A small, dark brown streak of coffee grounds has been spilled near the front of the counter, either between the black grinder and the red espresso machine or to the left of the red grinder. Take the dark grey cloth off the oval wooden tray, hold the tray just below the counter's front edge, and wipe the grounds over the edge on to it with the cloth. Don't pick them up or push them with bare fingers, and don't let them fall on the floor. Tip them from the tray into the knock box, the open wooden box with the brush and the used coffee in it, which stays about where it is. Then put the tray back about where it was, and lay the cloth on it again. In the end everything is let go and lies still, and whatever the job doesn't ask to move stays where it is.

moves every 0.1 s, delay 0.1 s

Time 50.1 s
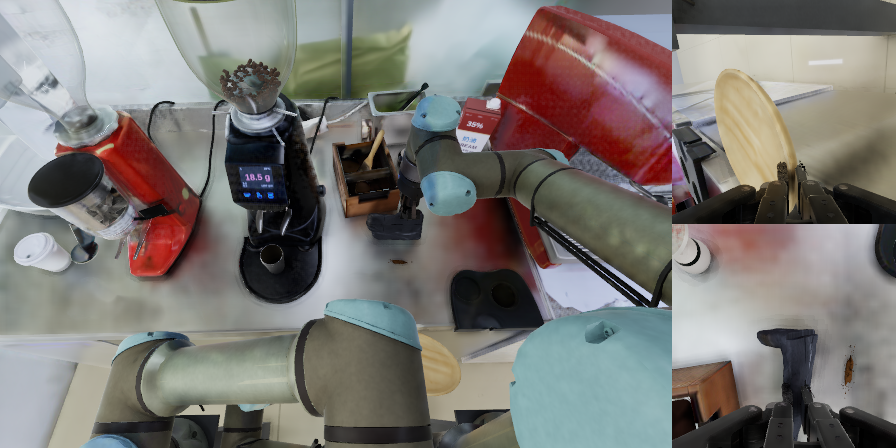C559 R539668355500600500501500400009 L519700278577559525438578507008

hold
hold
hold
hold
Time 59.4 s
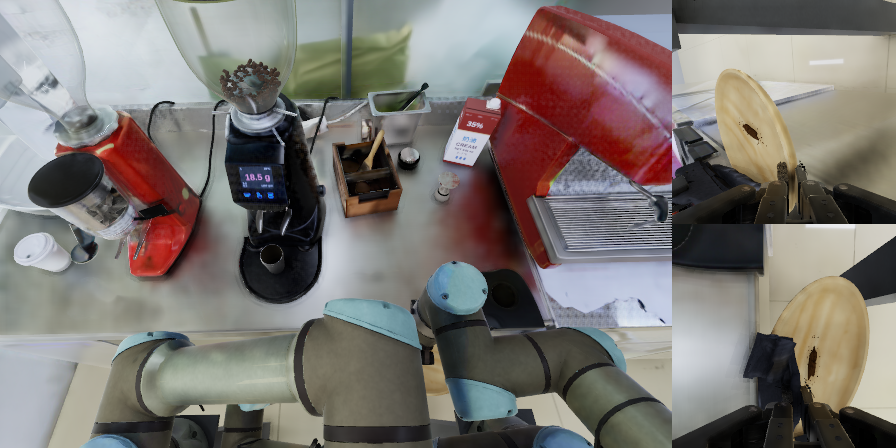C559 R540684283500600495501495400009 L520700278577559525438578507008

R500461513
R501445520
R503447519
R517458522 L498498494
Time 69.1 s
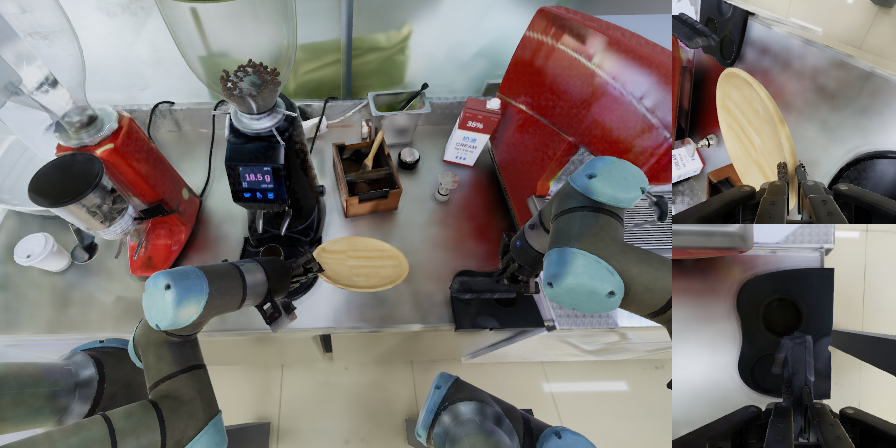C559 R584658309500600496501496400009 L487652313554573542434568468007

L441515491500518498492
L433514492500514499492
L430513492500512499492
L425514492500509500492
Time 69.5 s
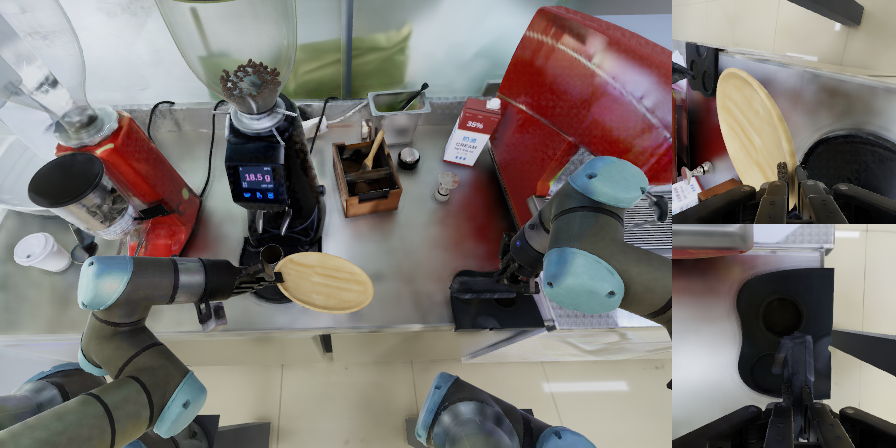C559 R584658309500600496501496400009 L466657310565571528430570485007

L425514493500507499492
R486500498 L425515494499504499492
R472501497 L426516494498502498492
R447502493 L426519494498499498492
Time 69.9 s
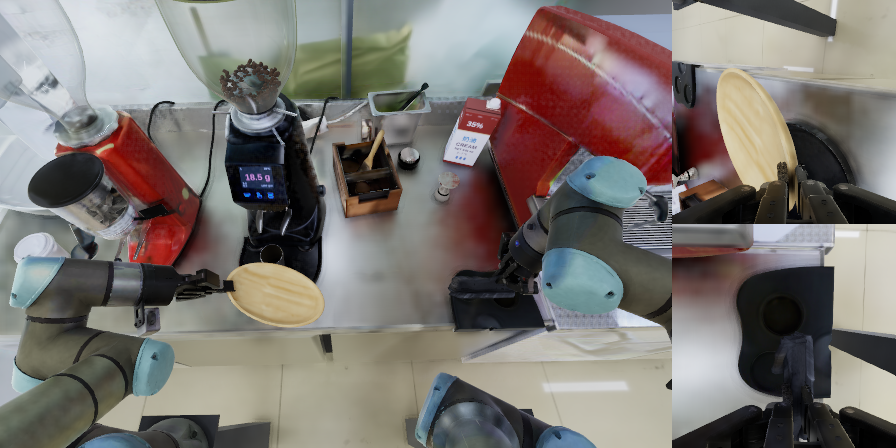C559 R583658309500600496501496400009 L439662307568570522430570491007

R433503491 L427520495498497497492
R423502488 L427523495497494497492
R423503488 L427524496496493496492
R423503489 L431525496496492497492
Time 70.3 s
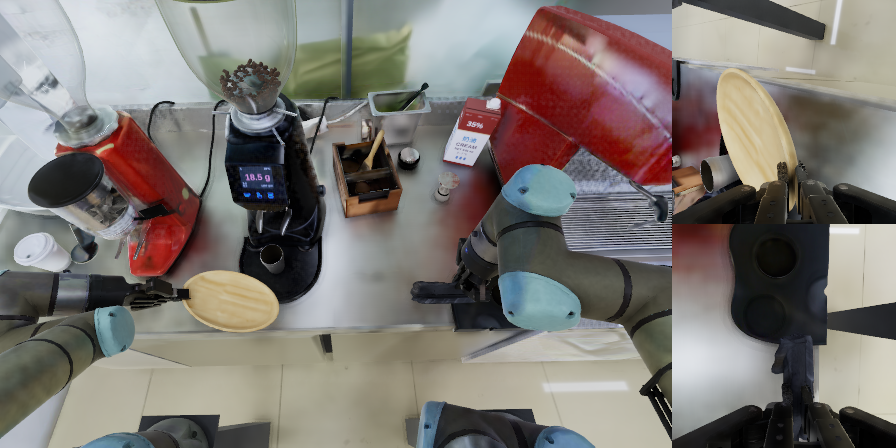C559 R558658305500600496501496400009 L409671305569569522432572486007

R423502490 L436525497497493497492
R423502490501501500491 L454525500497495499492
R423502491 L468526504498497501492
R423502492502502500491 L486525507498498503492
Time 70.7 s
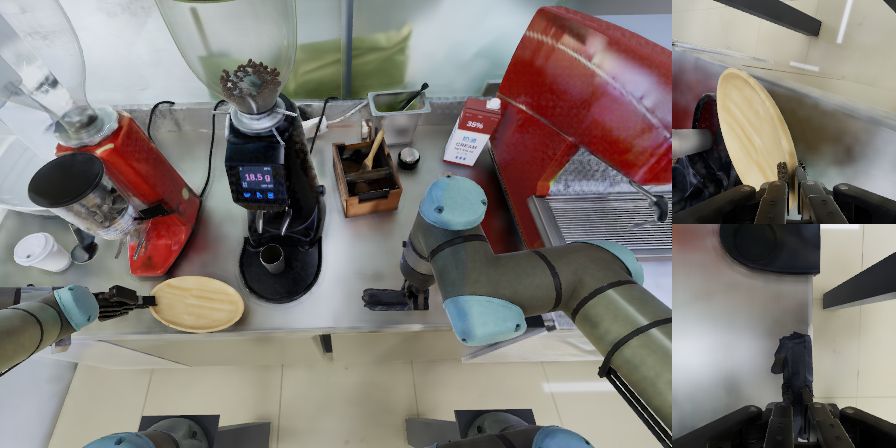C559 R530659302500600497500497400009 L388680304569568525436573478007

R423502493502502500491 L493525507498499505492
R423502493504503500491 L499521505497500507492
R423502494504504499491 L500519501496500509492
R422501496506505499491 L501511500497500506514
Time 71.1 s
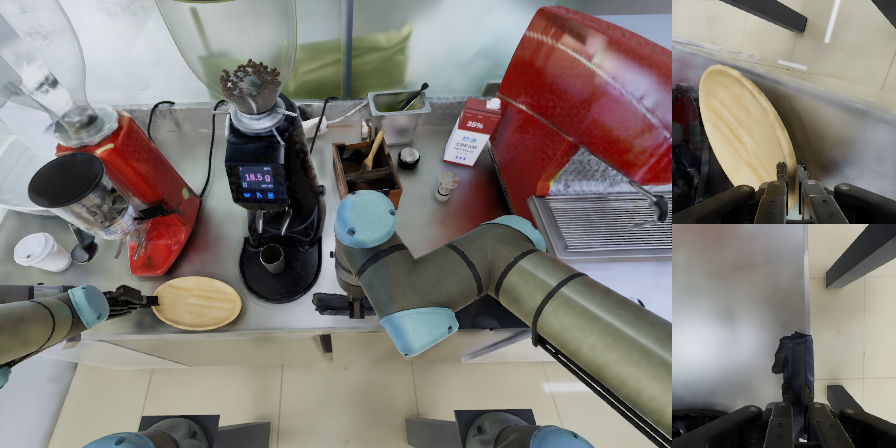C559 R506659300500600499498499400009 L385687307565572524432569476009

R423501497506505499491 L502505500498500503500
R423501497507506499491 L502500500499500500514
R423501497507506499491 L502498501500500500506
R423501500507506499491 L493488497
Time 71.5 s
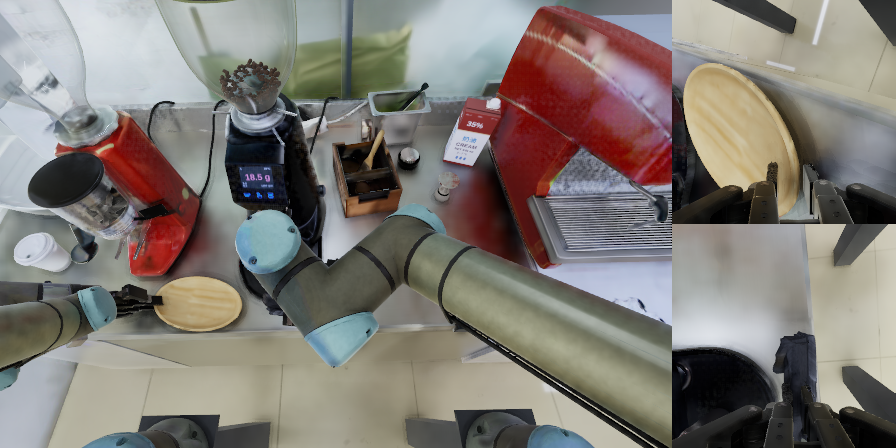C559 R478659299501600507491507401009 L386690307561577522428564474023

R423501503506506500491 L484478494
R425502509505505500491 L475468487
R426503512504504500491 L473466483
R428504519 L471462476
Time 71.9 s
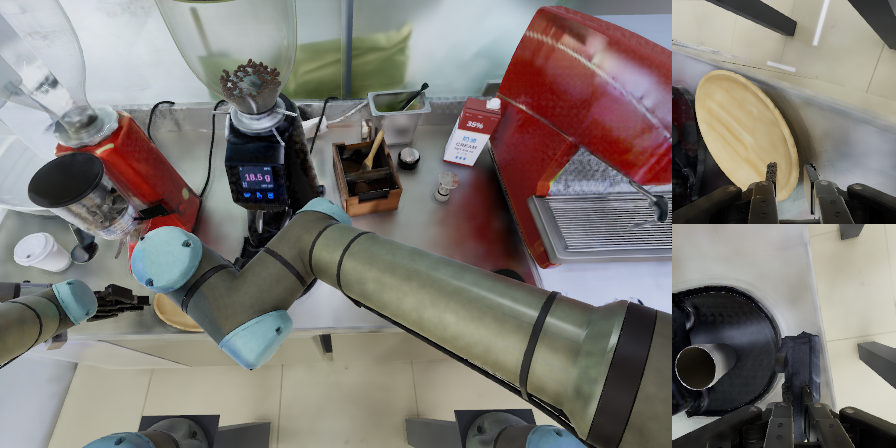C559 R450659300502599515483515403009 L382683304561576522428565474024

R428504524 L469460472
R429505529 L473466474
R429506530 L479473480
R455504519 L489486490
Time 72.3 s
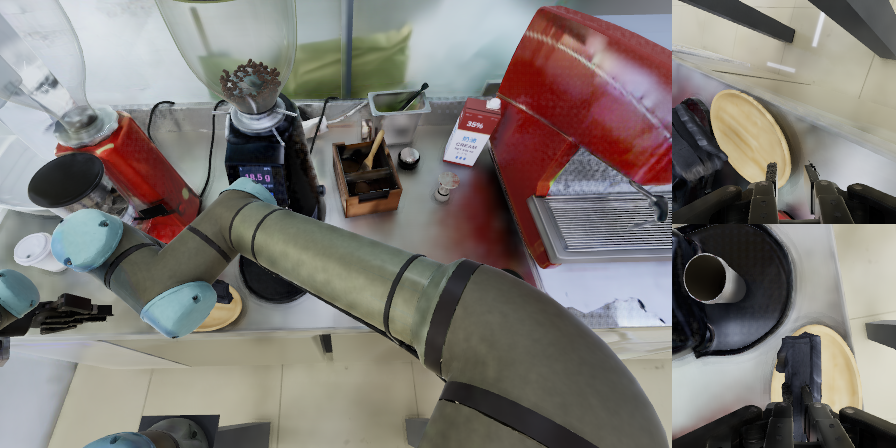C559 R421660310503599517482517403009 L371669294561576522428565474024

R481503507 L495493496
R502502498
hold
hold
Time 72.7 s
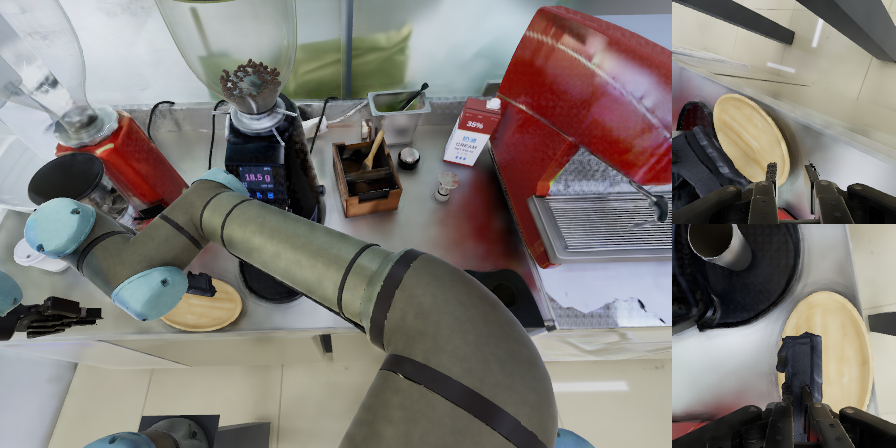C559 R413661313503599517482517403009 L369666292561576522428565474024

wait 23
R498511495498499500491
R497522491496499500491
R497530488494498501491
R498531488494498501491
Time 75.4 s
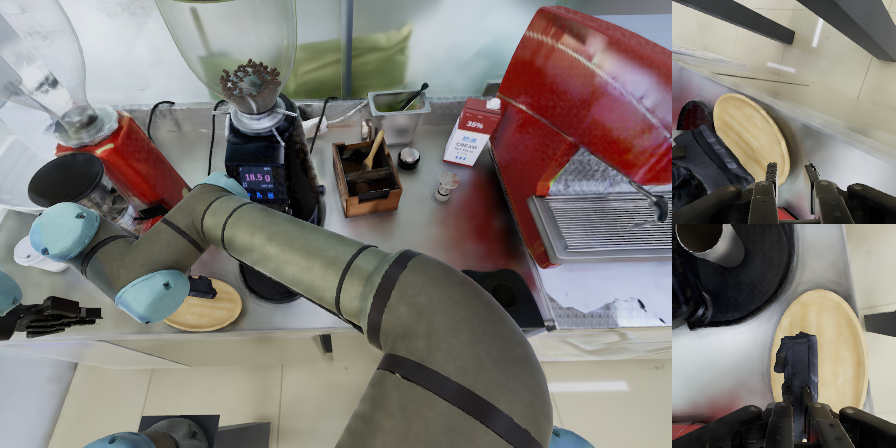C559 R412665311502599514483514403009 L369666293561576522428565474024

R499527490495499501491
R499525492496500500491
R499522494
R499520495
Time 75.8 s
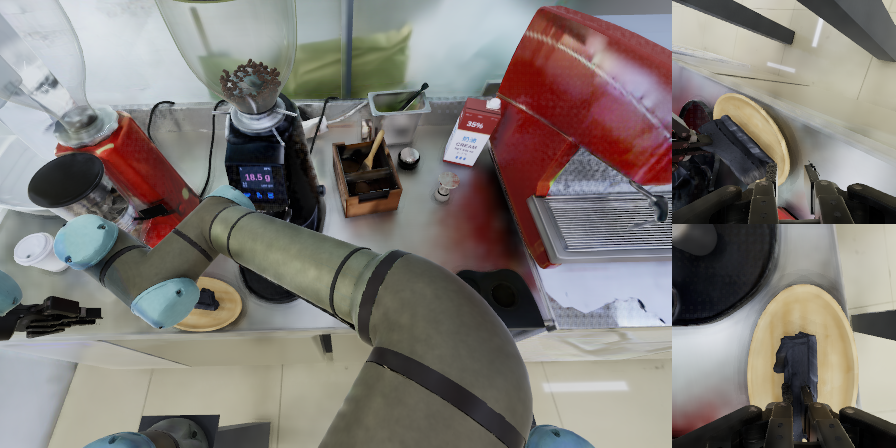C559 R412674308501600509484509402009 L369666293561576522428565474024

R500518497499500500491
R500517497
R500512498
R501507499
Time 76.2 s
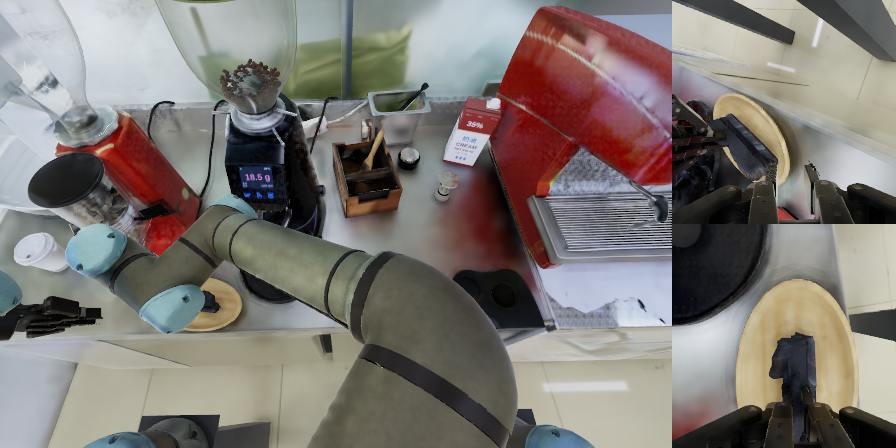C559 R411679306501600508484508402009 L369666293561576522428565474024

R501504500
R501504500
R500503500
R500503500
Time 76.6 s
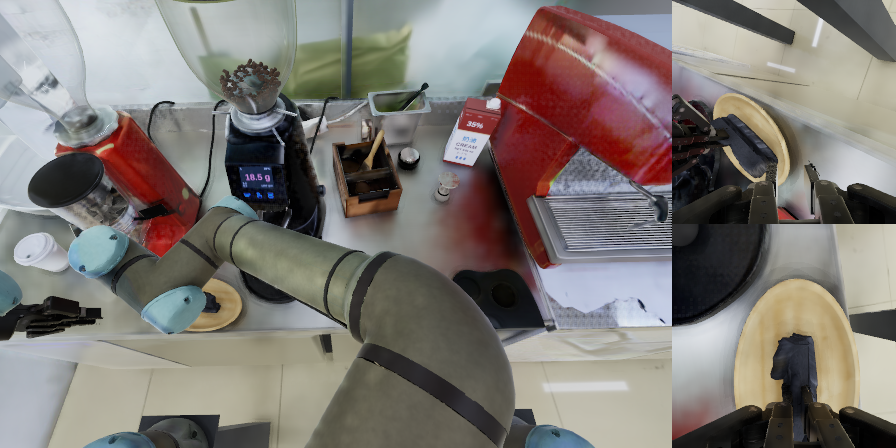C559 R411680306501600508484508402009 L369666293561576522428565474024

R500502500
hold
hold
hold
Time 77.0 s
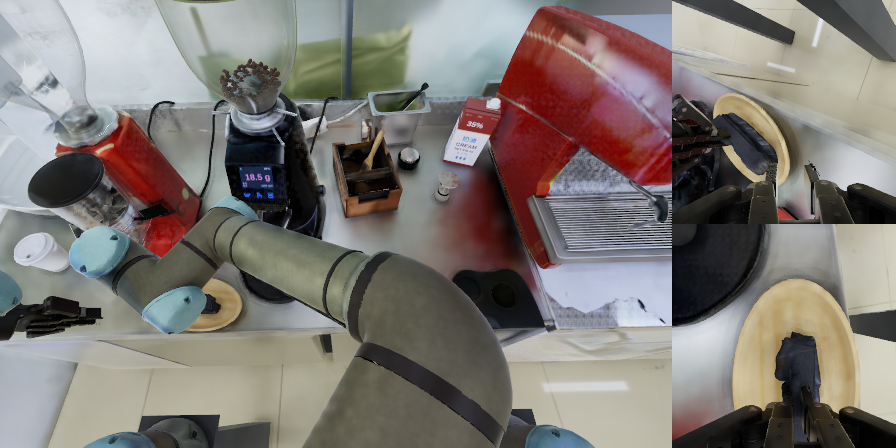C559 R412681306501600507484507402009 L369666293561576522428565474024

R500500500499500500514
R500500500499500500513
R500501500500500500535
R500501500500500500526
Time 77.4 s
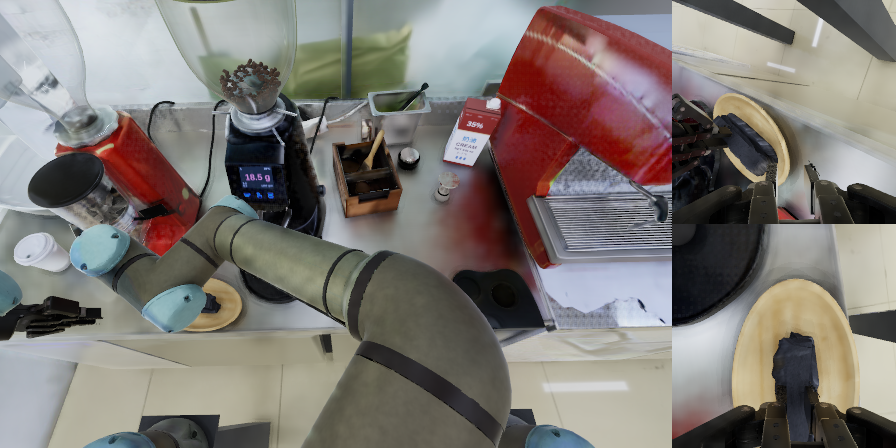C559 R412681306501600507484507402020 L369666293561576522428565474024

R500497499500500500539
R500493497499500500527
R500480495500500500524
R499469492500500500516
